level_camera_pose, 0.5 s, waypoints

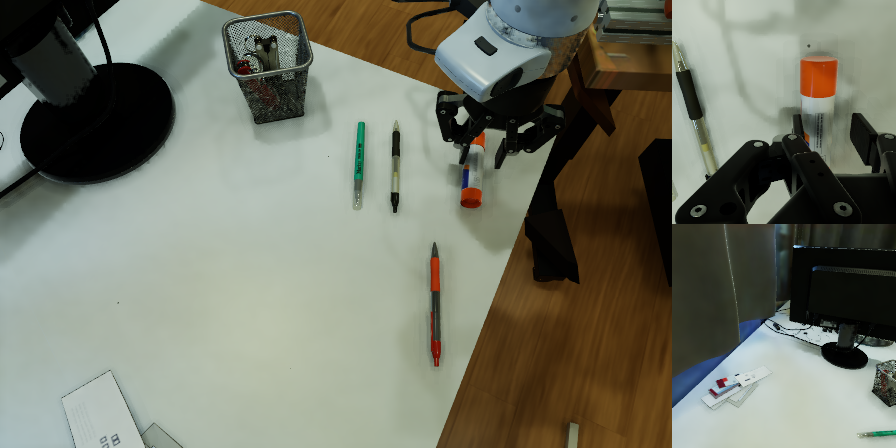R 180 509 357, 2 100 -1, 98 -2 -19, 41. Camera 544, 0 89 46, 100 0 0
R545627339502600499598498481041

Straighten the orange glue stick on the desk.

R544631338500600500598500483041
